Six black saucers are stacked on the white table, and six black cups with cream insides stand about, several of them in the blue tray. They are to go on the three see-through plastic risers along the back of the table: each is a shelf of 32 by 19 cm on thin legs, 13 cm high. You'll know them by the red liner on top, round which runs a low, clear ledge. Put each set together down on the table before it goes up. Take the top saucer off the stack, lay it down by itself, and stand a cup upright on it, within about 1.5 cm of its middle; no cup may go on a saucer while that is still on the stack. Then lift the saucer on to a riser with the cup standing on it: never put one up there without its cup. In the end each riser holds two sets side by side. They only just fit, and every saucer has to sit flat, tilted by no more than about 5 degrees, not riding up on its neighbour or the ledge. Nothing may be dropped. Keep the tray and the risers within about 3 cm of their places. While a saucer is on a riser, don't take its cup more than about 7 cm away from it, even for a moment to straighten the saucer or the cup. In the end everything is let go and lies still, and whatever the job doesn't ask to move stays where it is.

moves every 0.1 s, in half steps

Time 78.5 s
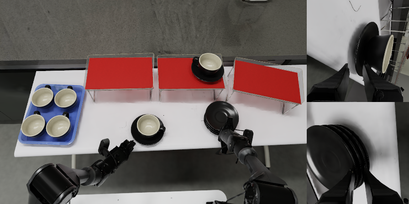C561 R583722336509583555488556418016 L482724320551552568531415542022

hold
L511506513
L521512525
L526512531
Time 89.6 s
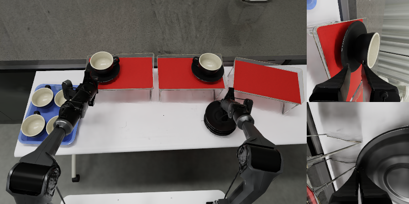C561 R589717374511576564488565425000 L440683376509546588504411546018

R509478524510500498500 L473572397470498509500
R509478522510500496500 L469576400469498511500
R509482522508500498500 L452584410463500518500
R509486524508500498500 L440592417457500526500
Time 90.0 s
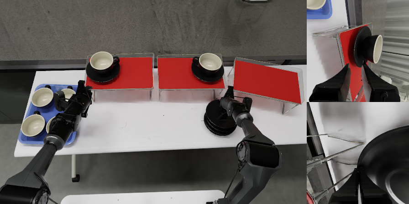C561 R589719377511575565489566425000 L435682363506549587508413549018

R509484520508500498500 L441596429455500526500
R511486521508500498500 L439600431449500526500
R511488521508502498500 L433602429445502527500
R509486516508502498500 L445598435449502524500
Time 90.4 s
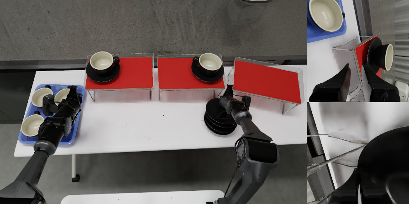C561 R590721380510575566489566426000 L425684356498559581520421558018

R509482510506502498500 L445598431447504521500
R508478504506500496500 L442600425443506521500
R508480502 L453598434445506517500
R506484496502500498500 L453600430441506515500
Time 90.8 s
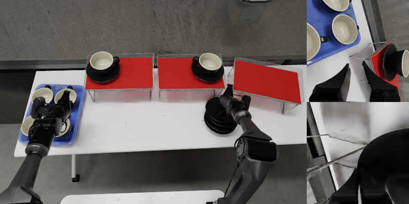C561 R590721381511574566489567427000 L416687349492569572531433568018

R506486490 L450600425437506515500
R504488492 L463590436445506511500
R505490486498500498500 L459592432441508509500
R503494482496500500500 L453594428435510511500
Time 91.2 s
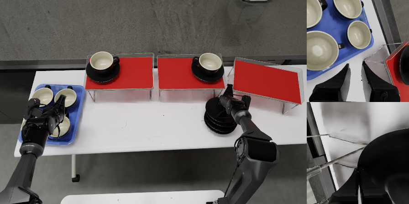C561 R590721381511574566489567427000 L409690344487577562539446575018

R503498476494500500500 L444602419427512510507
R503500472492500500500 L446606417426512506507
R501500474494500500500 L464600426436508503500
R501502472492500500500 L473596429438508497500
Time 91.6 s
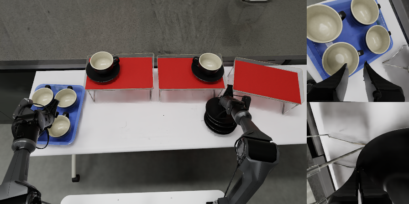C561 R590721380511574566489567426000 L400694339484586549546463580024

R501504472492500500500 L477592431440508495500
R501504472492502502500 L479590431440508495500
R501506470490502502500 L485588431442506493500
R501504472490500502500 L493582438448504491500
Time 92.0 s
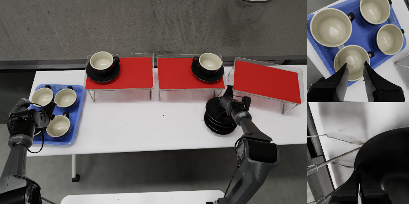C561 R590721379511575565489566426000 L396696336483590540551473582024

R501506472490500500500 L497580438452502490506
R501506472490500500500 L499578438452502490506
R501506470490502502500 L499578436451502488500
R501508470490500502500 L499576436451502488500
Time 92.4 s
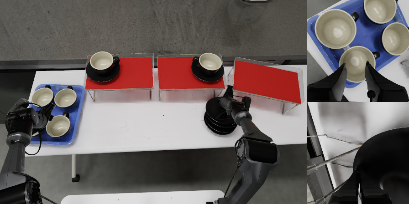C561 R590721379511575565489566425000 L393698334483592534553479582030

R502510468490500502500 L499576434451502488500
R502510468488500501500 L503576436453502488500
R501512470490502502500 L509572438457500488500
R501512470490502502500 L513570441459498488500
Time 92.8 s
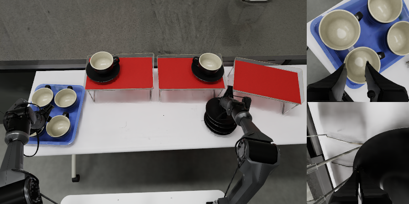C561 R590721378511575565489566425000 L391699333484594531554482582030

R501512470490502502500 L513568443461498488500
R501512472490500502500 L515568443461498486500
R501510472490500500500 L515568443461498486500
R501510476490500500500 L515558447465498488500
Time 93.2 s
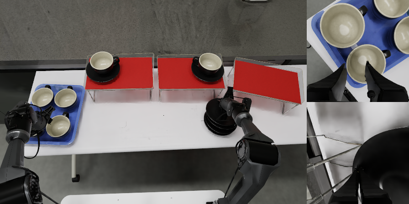C561 R590721377511577563489564424000 L392704331486596524554487583030

R501510484492500502500 L514540455472498491500
R501508488 L510524466480498493500
R500506490 L507512478488498495500
R500506492 L505506486492500498500
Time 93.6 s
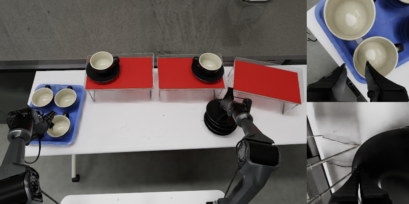C561 R590721375510578562489563423000 L393707327488598516554493584030

R498506494 L502504492
R498504496 L502502496
R498504498
R498504498
R498504498
R498504498
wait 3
R498498500 L496516502
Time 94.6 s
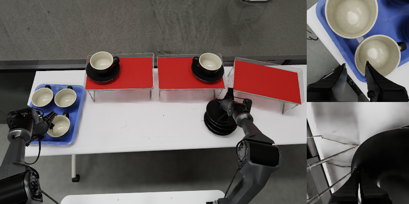C561 R590721375510578562488563423000 L393707326489598514553494584030

R500492498 L492532504
R500488498 L490542507502498500500
R500482500 L489542511
R500478502 L491538514
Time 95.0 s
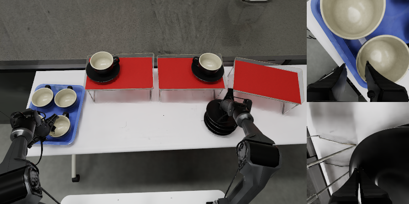C561 R590721373510580560488560421000 L392715326489599512553495585030

R500474504 L491534514
R502466506 L491530512
R502462506506500498500 L493528512
R502454504506500498500 L496516510
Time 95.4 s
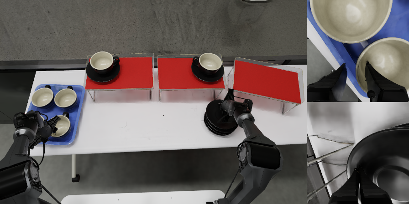C561 R589720372509581558488558420000 L392720327489599512553495585030

R502448502506500498500 L496506508
R502446504508500498500 L498498508
R503440512512502497500 L498498506
R505436516516502497500 L498498506504498502470
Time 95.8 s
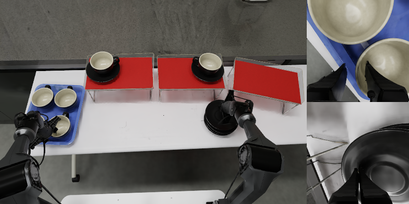C561 R589719368509585553487553416000 L391721327489599513553495585023

R505436518516502497500 L498498506504498502470
R503436518516500495500 L498496506504500500485
R503436518516500495500 L498498504502500500493
R503436520516500495500 L500498504502500500493
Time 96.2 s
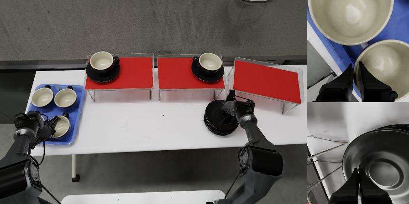C561 R589717366509585552487553416000 L391721327489598513552495585008

R503442524516500497500 L500498504502500500493
R503448526518500497500 L500498504
R505448530518498495500 L500498504
R504448532520498495500
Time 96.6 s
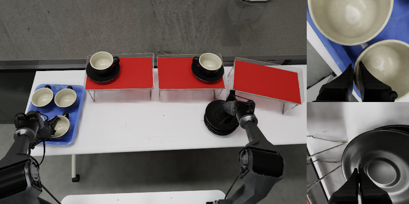C561 R589716365509586551487551415000 L391721327489598513552495585008

R504448532520500495500
R504448532520500495500
R505452530518500497500
R503466524514500497500
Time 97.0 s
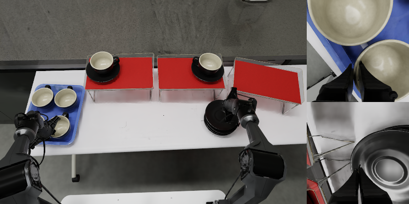C561 R589712368510583556487556418000 L391721327489598514553494585008

R501482514508500498500
R500492506
R500496504
R500498502
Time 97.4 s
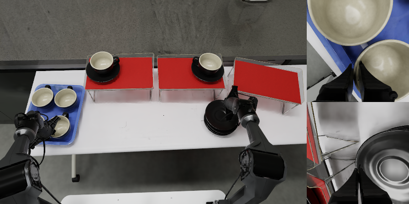C561 R589710369510581558487558420000 L391721327489598514553494585008

hold
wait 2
R501506516504498498500
R504508532510498498500
R506514544514498497500
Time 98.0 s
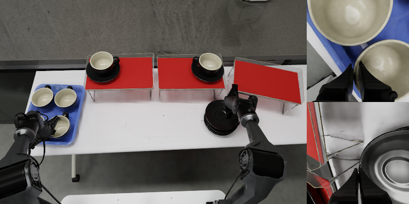C561 R590710372511579561488562422000 L391721327489598514553494585008

R506520548514498497500
R502518534510500498500
R502514532510500498500
R503512530510500498500
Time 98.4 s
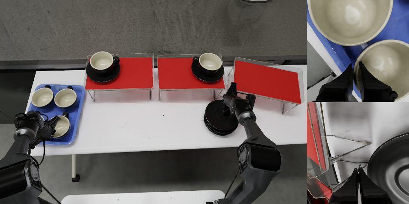C561 R590712377511575565489566426000 L391721327489598514553494585008

R503510528510500498500
R501506518506500498500
R502502510
R502506508
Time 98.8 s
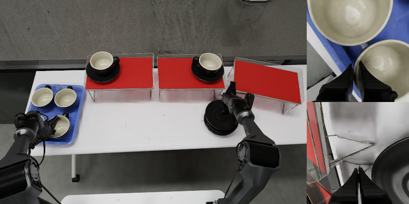C561 R591714380512573568489569428000 L391721327489598514553494585008

R502512508
R502518508
R502518508
R502514506
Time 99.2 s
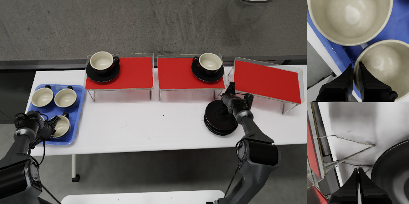C561 R591716381512572568489569428000 L391721327489598514553494585008

R502514506
R502516506
R500514504
R500508502
